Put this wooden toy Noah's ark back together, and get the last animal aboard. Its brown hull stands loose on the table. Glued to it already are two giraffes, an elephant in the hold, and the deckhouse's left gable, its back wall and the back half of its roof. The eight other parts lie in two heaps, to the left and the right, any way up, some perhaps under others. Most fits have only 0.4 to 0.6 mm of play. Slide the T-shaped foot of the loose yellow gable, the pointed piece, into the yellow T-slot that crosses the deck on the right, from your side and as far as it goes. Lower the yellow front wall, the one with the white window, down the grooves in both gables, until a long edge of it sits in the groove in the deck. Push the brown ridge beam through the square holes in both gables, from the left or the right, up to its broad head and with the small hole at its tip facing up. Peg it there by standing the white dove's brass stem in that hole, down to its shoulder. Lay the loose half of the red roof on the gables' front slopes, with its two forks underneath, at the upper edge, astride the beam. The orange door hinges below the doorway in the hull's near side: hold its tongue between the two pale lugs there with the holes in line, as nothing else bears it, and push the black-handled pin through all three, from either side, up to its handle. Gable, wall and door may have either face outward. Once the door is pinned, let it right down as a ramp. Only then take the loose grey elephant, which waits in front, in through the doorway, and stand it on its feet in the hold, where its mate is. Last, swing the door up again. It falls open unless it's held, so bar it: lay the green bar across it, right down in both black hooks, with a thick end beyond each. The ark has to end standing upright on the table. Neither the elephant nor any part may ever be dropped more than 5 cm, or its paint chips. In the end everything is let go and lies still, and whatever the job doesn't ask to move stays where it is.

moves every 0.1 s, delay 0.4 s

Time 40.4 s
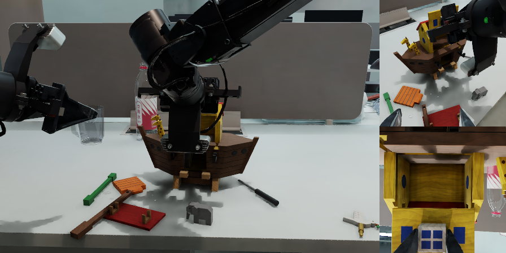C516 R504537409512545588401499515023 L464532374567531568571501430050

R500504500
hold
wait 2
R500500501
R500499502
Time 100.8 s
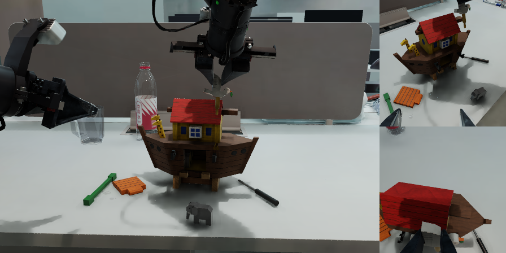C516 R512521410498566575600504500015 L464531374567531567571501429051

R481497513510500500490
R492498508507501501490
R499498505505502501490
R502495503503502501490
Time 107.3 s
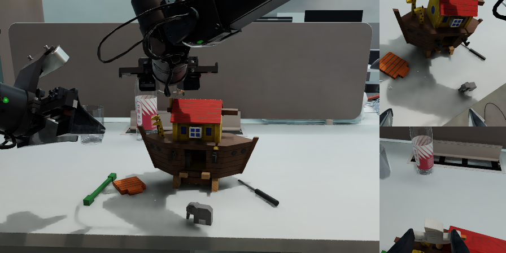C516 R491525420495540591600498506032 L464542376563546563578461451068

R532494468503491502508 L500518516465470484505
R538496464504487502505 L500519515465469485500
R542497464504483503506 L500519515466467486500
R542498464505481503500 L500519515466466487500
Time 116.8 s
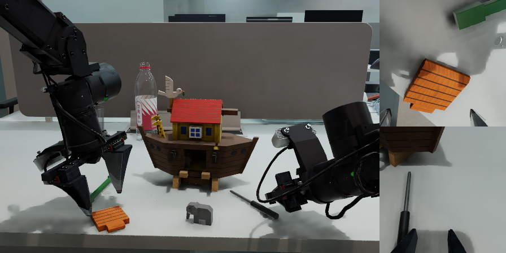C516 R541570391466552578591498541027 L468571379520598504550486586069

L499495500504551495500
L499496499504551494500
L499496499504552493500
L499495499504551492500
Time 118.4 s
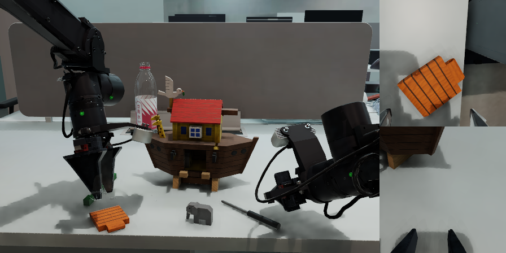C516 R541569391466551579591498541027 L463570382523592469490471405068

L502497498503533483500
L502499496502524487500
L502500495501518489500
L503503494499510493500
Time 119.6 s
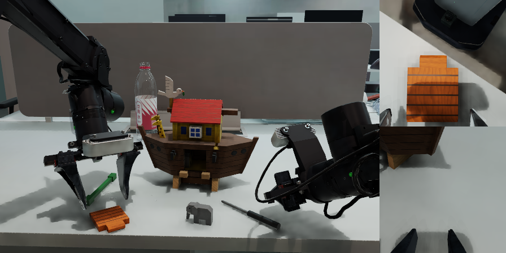C516 R541569391466551579591497541027 L464575384523587457414498450068

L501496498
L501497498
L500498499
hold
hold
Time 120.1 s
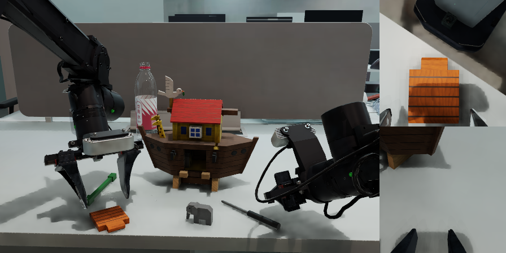C516 R541569391466551579591497541027 L464574383524587456414499450068

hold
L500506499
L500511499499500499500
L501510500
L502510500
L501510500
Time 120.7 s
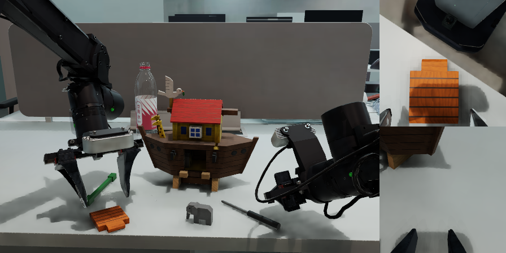C516 R541569391466551579591497541027 L464574383524586456414499450068

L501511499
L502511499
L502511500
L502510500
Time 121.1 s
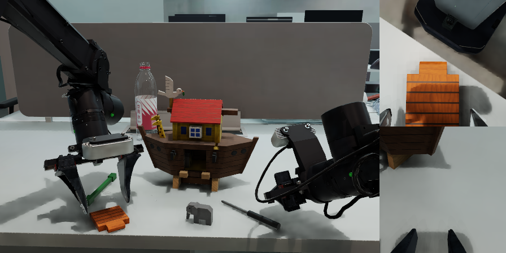C516 R541569391466551579591497541027 L464576382525586456414499450068

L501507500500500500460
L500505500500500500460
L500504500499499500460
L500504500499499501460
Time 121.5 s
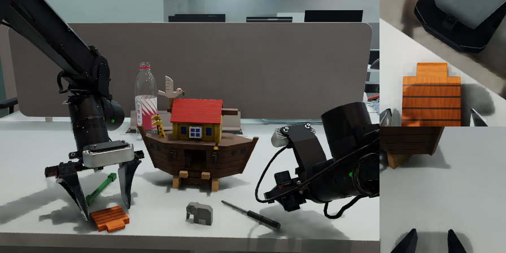C516 R541569391466551579591497541027 L465579382525586456413500450068

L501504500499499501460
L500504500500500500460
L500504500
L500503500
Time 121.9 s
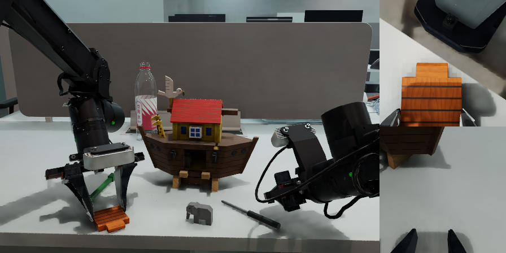C516 R541569391466551579591497541027 L465579382525586456413500450051

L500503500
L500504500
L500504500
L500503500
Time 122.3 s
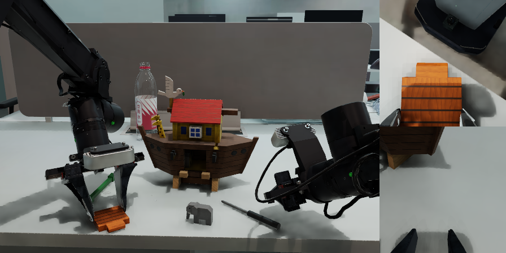C516 R541569391466551579591497541027 L465579382526586456414500450051

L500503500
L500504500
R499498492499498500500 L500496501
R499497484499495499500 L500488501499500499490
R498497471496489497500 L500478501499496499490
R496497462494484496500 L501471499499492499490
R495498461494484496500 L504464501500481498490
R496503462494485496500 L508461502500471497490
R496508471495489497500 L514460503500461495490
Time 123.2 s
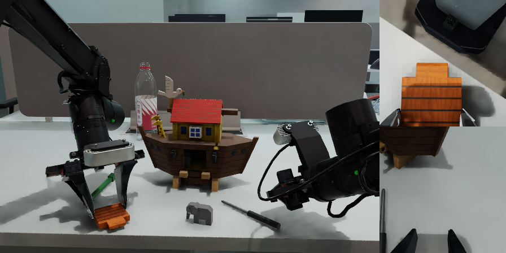C516 R541567388464551578590497543027 L465577382526586455414500449051

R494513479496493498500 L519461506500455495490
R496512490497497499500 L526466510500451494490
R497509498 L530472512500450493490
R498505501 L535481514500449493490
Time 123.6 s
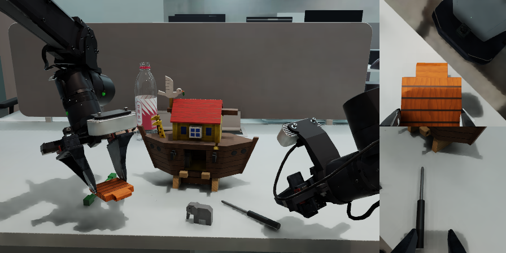C516 R538565376453555569581496559027 L467564381539585464430503429051

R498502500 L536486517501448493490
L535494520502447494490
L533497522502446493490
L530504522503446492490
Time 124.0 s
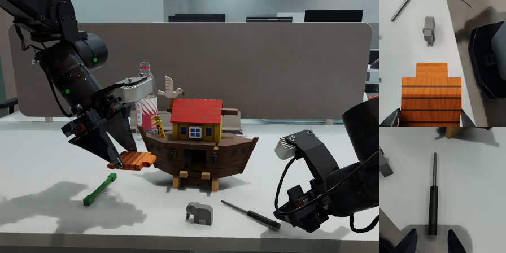C516 R537569373451558565578497562027 L476553381557582494482505402051

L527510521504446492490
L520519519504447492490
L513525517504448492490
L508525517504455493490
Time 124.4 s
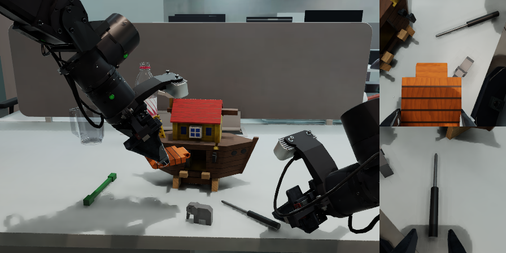C516 R537569373450558565578497562027 L489554382554580524535505406051

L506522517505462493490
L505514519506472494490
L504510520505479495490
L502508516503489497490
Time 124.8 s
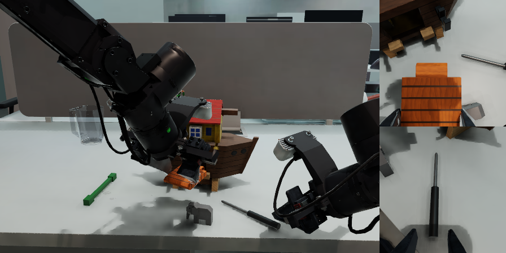C516 R537569373450558565578497562027 L499566385529578555586503449051

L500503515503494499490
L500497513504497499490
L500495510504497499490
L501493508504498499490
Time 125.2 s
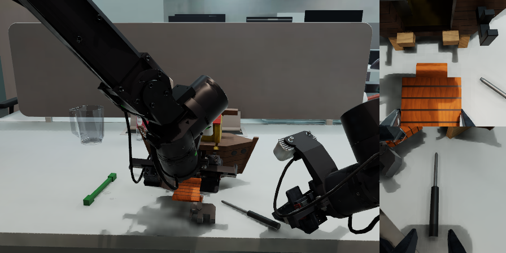C516 R537569373450558565578497562027 L502574390514576563598500478051

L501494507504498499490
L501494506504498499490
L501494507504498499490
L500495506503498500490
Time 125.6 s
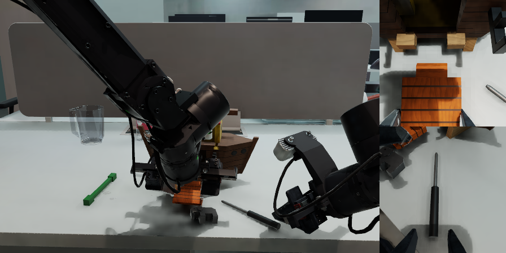C516 R537569373450558565578497562027 L501575392513576564598500480051

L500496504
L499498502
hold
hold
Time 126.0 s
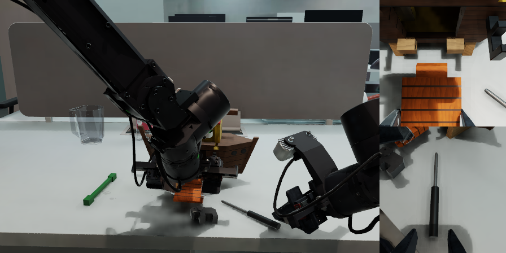C516 R537569373450558565578497562027 L502575393513575565598500481051

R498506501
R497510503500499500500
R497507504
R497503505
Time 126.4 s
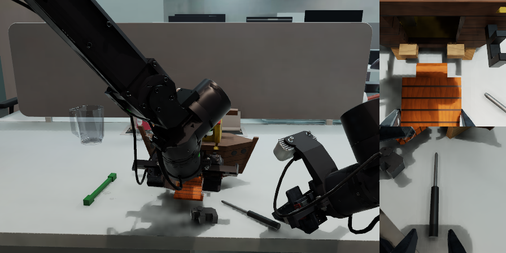C516 R537569373450558565578497562027 L502574394512574566598500482051

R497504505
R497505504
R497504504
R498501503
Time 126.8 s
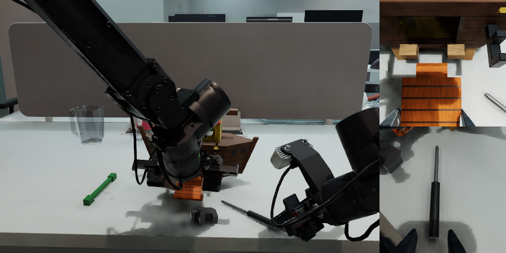C516 R536573373450559564578498563027 L502574394512574566598500482051

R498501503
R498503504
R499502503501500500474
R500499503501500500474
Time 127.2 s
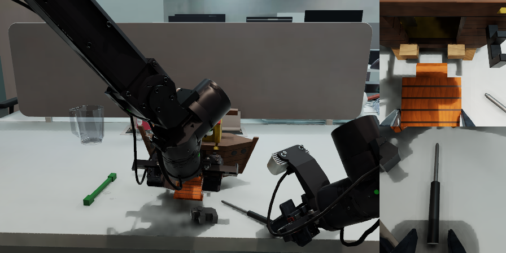C516 R535575374450559564577498563027 L502574394512574566598500482051

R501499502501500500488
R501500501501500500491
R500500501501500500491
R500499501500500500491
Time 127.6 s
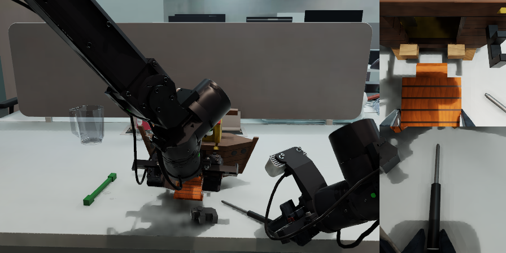C516 R534576375449558564577498564011 L502574394512574566598500482051

hold
hold
hold
hold
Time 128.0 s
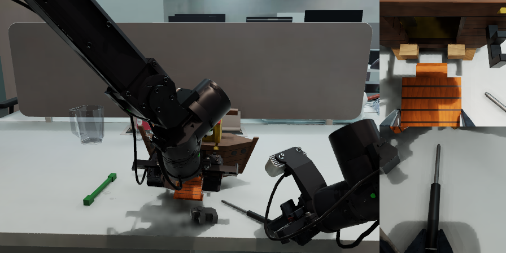C516 R534576375449558564577498564010 L502574394512574566598500482051

R500494500 L501496499
R500489500 L501492499
R502482504501497499491 L501484499
R504479507501495499491 L500478498
R508484518505485497491 L499491491
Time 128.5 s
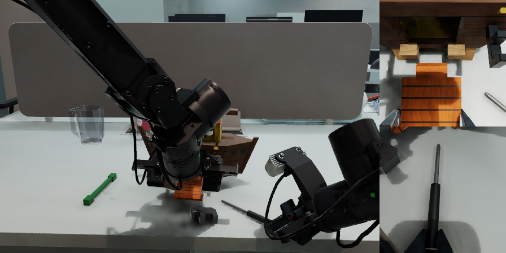C516 R534575375449558564577498564010 L502574394512574566598500482051

R511492527508475495491 L498508484
R512499533511466494491 L498518492
R511502533513461495492 L500515505
R509503528513464496492 L502510510
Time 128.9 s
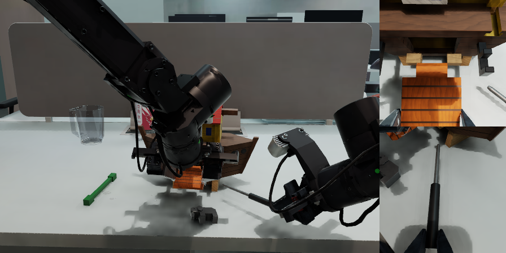C516 R536568378447556563574496567010 L502568394512573567598500482051

R507503522511469497492 L502508507
R501503517507477498492 L503504504
R496502513504484499492 L504502501
R491501505502491500492 L504501499
